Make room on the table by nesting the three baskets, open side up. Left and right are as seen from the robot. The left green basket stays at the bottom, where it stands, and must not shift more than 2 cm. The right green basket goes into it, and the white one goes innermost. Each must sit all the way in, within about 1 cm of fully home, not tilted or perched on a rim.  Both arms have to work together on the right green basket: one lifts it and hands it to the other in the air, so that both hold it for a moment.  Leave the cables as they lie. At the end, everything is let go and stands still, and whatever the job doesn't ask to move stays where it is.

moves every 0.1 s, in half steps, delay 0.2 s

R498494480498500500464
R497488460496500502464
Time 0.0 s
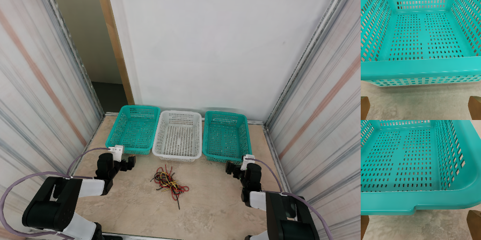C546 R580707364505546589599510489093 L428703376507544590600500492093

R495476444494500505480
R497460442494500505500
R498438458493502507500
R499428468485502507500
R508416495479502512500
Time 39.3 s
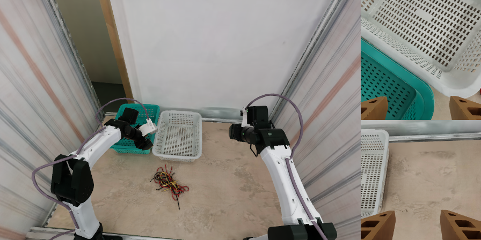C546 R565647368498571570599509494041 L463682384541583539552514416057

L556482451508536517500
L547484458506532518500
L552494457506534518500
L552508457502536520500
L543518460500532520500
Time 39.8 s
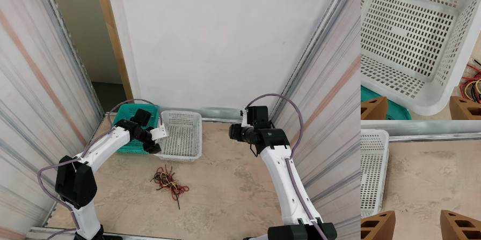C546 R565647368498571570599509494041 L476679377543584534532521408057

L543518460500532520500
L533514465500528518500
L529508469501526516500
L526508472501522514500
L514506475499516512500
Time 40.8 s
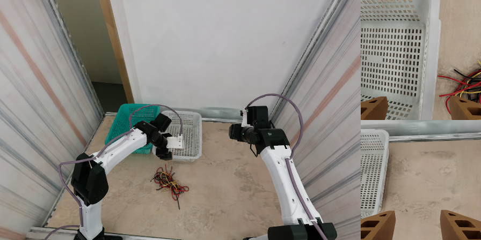C546 R565647368498571570599509494041 L492683369540589524504525403057

L508504479499514510500
L504502482499512508500
L499502484499508508500
L495500486499506506500
L493500489499506506500
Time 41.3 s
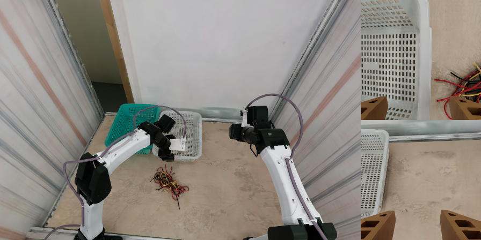C546 R565647368498571570599509494041 L495684368539590522498525403057

L495500488499506506500
L495498488499506506500
L495498488499504506500
L493500489499504506500
L493500489499504506500
L493500489498504504500
L493500489498504504500
L495500486498504504500
L493500489498504504500
L493500489498504504500
L493500489498504504500
L493500489498504504500
L495500486498504504500
L493500489498504504500
L495500488
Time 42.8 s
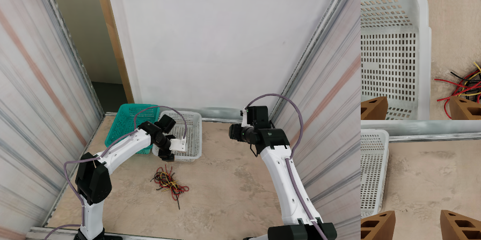C546 R565647368498571570599509494041 L495684367538590522497525403057

L495498490
L495498490
L495498492
L495498492
L495498492
L495498492
L495498492
L500514496
L506532499
L510546503
L513554509
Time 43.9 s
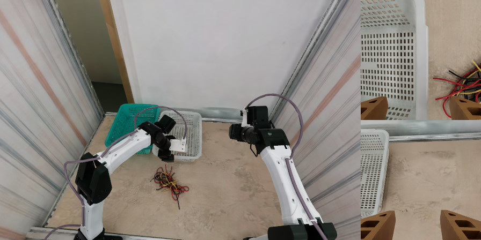C546 R565647368498571570599509494041 L495684367537590521496524403057

L515550515
L513540515
L513534513
L511530513
L511530513
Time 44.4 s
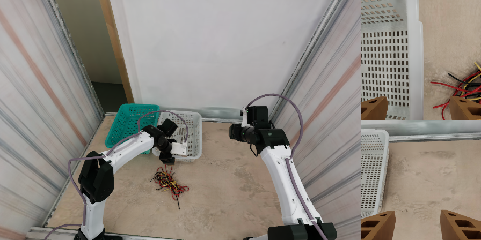C546 R565647368498571570599509494041 L496691367536591520495523403057

L511534511
L511534509
L509532507
L509526507
L507522507
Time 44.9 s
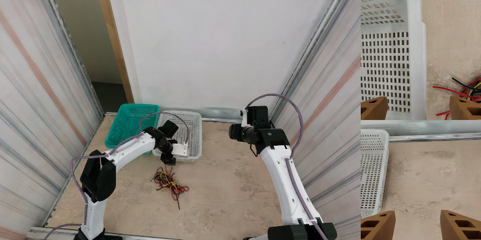C546 R565647368498571570599509494041 L497694368536591520495524403057

L505518506
L505518506
L504518504
L502518504
L502518504
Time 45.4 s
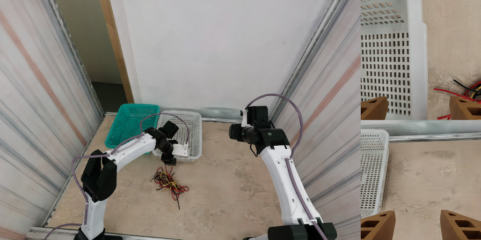C546 R565647368498571570599509494041 L497695368537591521495524403057

L502516504
L502516504
L504516504
L502516504
L502516504
L502516504
L504516504
L504516504
L502516502
L502514502
L502512502
L502510504
L502510502
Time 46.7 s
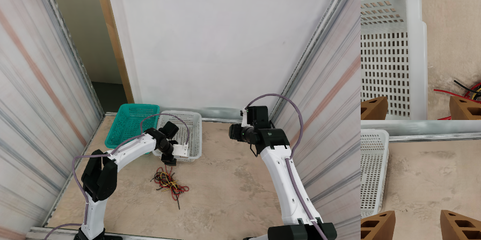C546 R565647368498571570599509494041 L497696369537591521495524403057

L502510502
L502510502
L502510502
L502510502
L502508502
L502506502
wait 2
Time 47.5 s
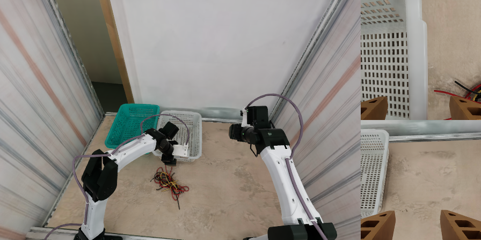C546 R565647368498571570599509494041 L497697369537591521495524403057

hold
L500502500500500502460
L500502500500500502460
L500500500500500502462
L500498500500500500482
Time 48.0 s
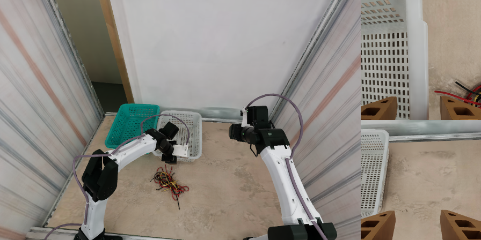C546 R565647368498571570599509494041 L498697369537591521495525403029

L500500498498500500488
L500498498498500500488
L500500498498500500488
L500472496502500500490
L499444492504500500490
L501400488508500499490
L503358486514500499490
L503324484518500496490
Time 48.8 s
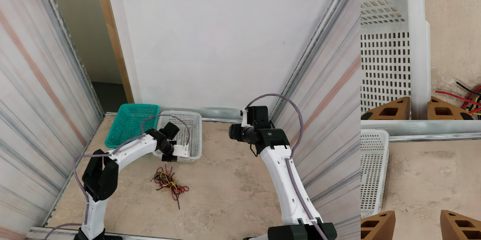C546 R565647368498571570599509494041 L498697369536591521494525403013

L499346492519498492490
L495330494523496490490
L475320494525494490490
L476340496523494490490
L470328499527496490490
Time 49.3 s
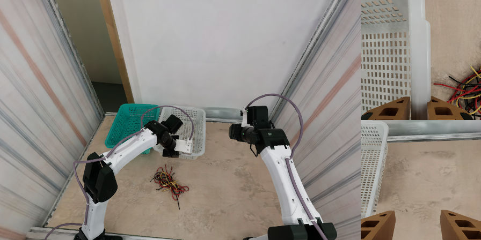C546 R565647368498571570599509494041 L499680366534591522492526404013

L442358501523496492490
L418374507521496492490
L401400513519496492490
L414412509517498492490
L418422507519502490490
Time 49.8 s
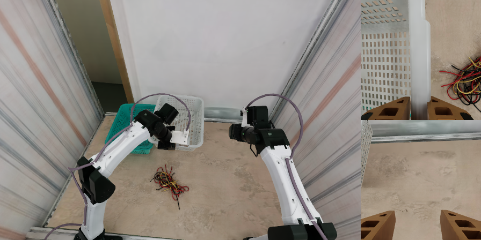C546 R565647368498571570599509494041 L494664366535590527494531405013

L424430505519506490490
L416434505517508488490
L437428510521506486490
L433428510521506486490
L432430506521508486490
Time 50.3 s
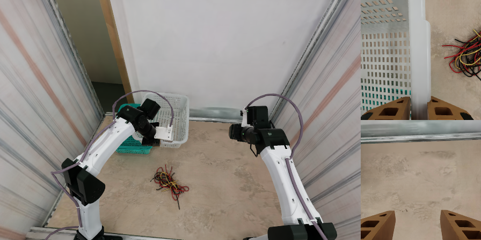C546 R565647368498571570599509494041 L476663370531591528497530405013

L424430507521510486490
L440430503521508486490
L438432503521508488490
L436434500521510488490
L428436500519512488490
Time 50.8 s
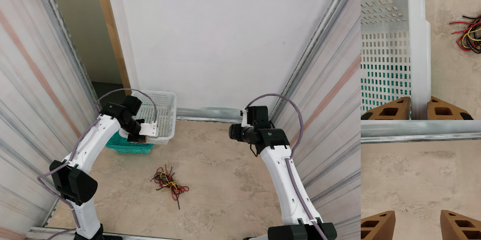C546 R565647368498571570599509494041 L461663374531591529500531405013

L442434497519510488490
L442434499521510490490
L450434498521510488490
L452434498521512488490
L454434498521510488490
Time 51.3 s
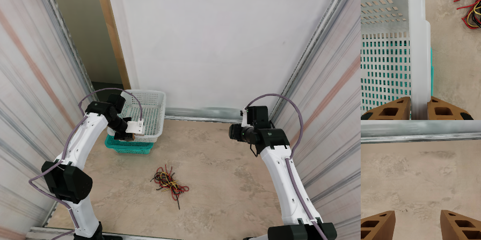C546 R565647368498571570599509494041 L446663377531591529500530405013

L470434497521510490490
L482434498521510490490
L490434499521510490490
L490432503521510488490
L486434505521508490490
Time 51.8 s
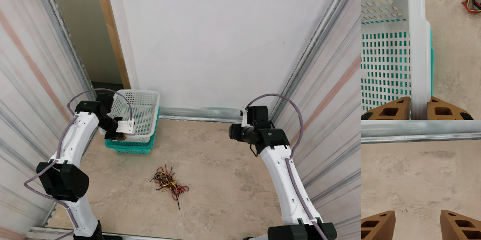C546 R565647368498571570599509494041 L437663377532591528500530405013

L488440505521508490490
L492448505519508490490
L492450505517508490490
L494452505515508491490
L498452504515506491490
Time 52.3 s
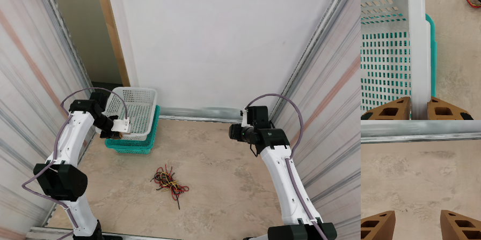C546 R565647368498571570599509494041 L433661378532590530499532405013

L505454506515506491490
L508456503515506489490
L510456505515506489490
L510456505515506489490
L508456505515506491490
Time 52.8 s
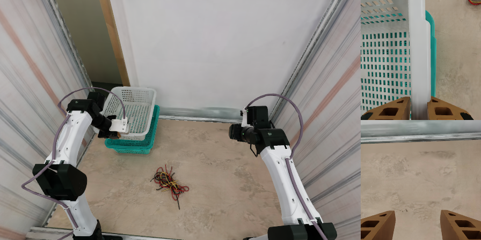C546 R565647368498571570599509494041 L431660377532590530499532405013

L508456505515506491490
L508456505515506491490
L508456505515506491490
L508456505515506491490
L508456505515506491490
L506460505515504491490
L506470501511504493490
L504480500508502495490
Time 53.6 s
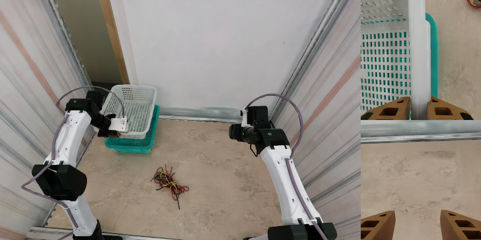C546 R565647368498571570599509494041 L432658378535588532498535406013

L504480500508502497490
L502482500508500499490
L502482500508500499490
L502482500508500499490
L502482500508500499490
L500482500508500499490
L502482500508500499490
L502482500506500499490
L502482500506500499490
L500482500508500499490
L500484500506500499490
L502484500506500499490
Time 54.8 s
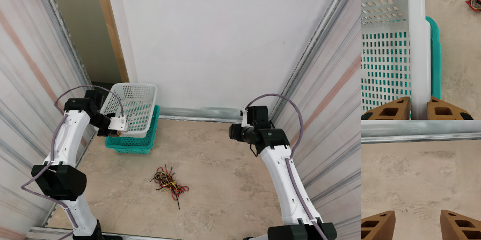C546 R565647368498571570599509494041 L432657378537587533498536407013

L502484498506500499490
L502506502504500500490
L503526506500500500490
L503554512498500500490
L503572516496500500490
L504564520
L504566524500500500490
L502568528500500500490
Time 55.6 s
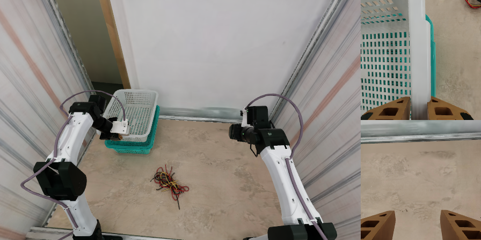C546 R565647368498571570599509494041 L432666378537589528498531405013

L502564526
L504568522498498500490
L504566518
L503562516496498500490
L503550514
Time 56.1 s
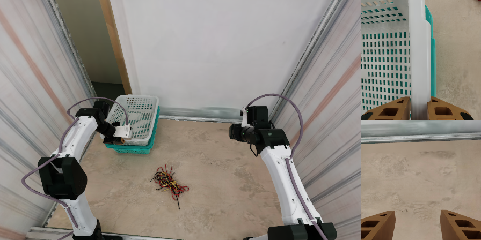C546 R565647368498571570599509494041 L432676380537589527498530404013

L503544514
L503542508
L503542506
L502542504496498500490
L503540506
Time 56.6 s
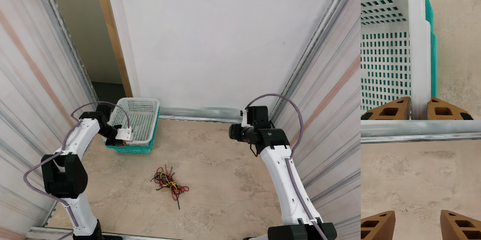C546 R565647368498571570599509494041 L432682382537589526498529404013

L503540506
L502538504
L502532502
L502528502
L502524502
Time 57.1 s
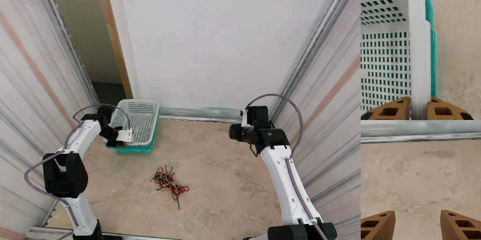C546 R565647368498571570599509494041 L432685382537589526498529404013

L504524500494498501490
L504524500494498501490
L504524500494498501490
L504522498
L504520498
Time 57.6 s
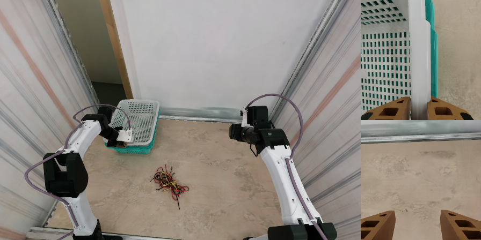C546 R565647368498571570599509494041 L432686383537589526498529404013

L504520498
L504520498
L504520498
L504520498
L502516500
L502510500
L502506500
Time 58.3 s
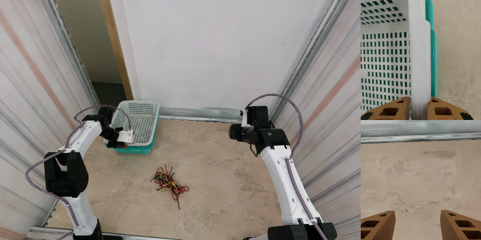C546 R565647368498571570599509494041 L432688383537589525498528404013

hold
hold
hold
hold
hold
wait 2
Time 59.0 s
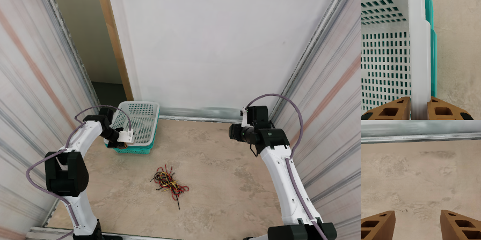C546 R565647368498571570599509494041 L432688383537589525499527404013

hold
L500502498498500502530
L500502498498502502530
L498502496498500502523
L493504489
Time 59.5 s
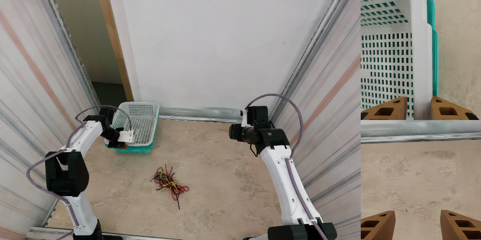C546 R565647368498571570599509494041 L433688384537589526499529404030

L493504487492500501500
L492506483492500501500
L484486477490500501500
L478466474490498501500
L473438462492498501500
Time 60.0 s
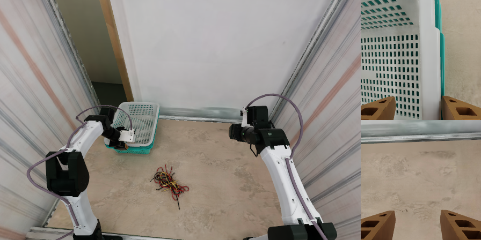C546 R565647368498571570599509494041 L433688385537589528498531405042

L469418448490498501500
L479412422488498501500
L491402402488498501500
L503406395490500501500
L505414401492500501500
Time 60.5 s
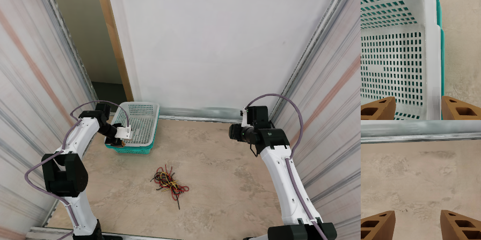C546 R565647368498571570599509494041 L431679383537589528498531405042

L501442424490498499500
L501466442488498499500
L498480456488498499500
L497482460490498501500
L497482464490498501500
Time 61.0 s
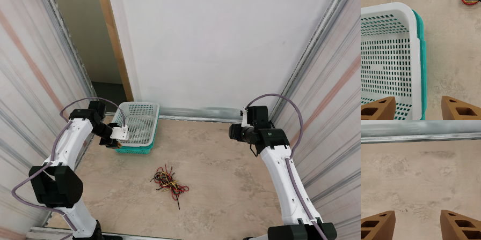C546 R565647368498571570599509494041 L432669374537589528497532405042

L497482464492498501500
L497482464492498501500
L495482464492498501500
L495482464492498501500
L497482464492498501500
L495482464492498501500
L495482464492498501500
L495482464492498501500
L495482464492498501500
L495482464492498501500
L495482468492498501500
L496484474494498501500
L497490484
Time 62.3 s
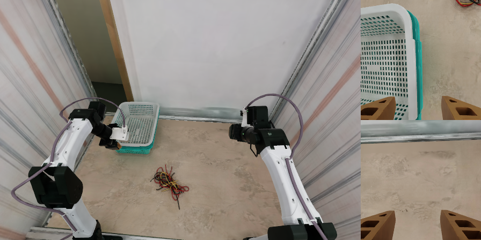C546 R565647368498571570599509494041 L432669372537589527497530405042

L497498488
L497498490
L497498492
L497498492
L497498492
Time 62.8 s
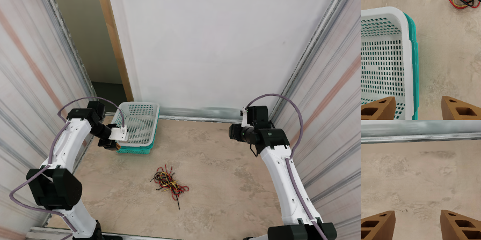C546 R565647368498571570599509494041 L432667370537589526497529404042

L497498492
L495498492
L495498492
L495498492
L497498492
L497498492
L497498492
L497498492
L497498492
L497498494
L498496496
L498496498
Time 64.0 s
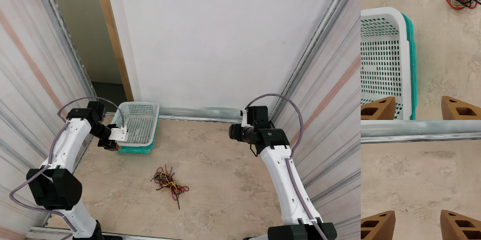C546 R565647368498571570599509494041 L432667370537590525497528404042

done
